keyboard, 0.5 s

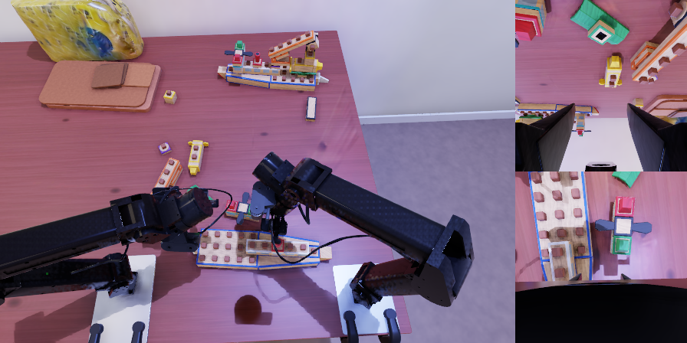R 25 735 267, -28 96 4, 14 0 99, 48. L -173 686 313, 2 71 71, -100 0 3, 49. Camera 851, 0 88 47, 100 0 0

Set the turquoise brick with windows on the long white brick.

R> a11 f32 w24 i1 e2 j7 z13
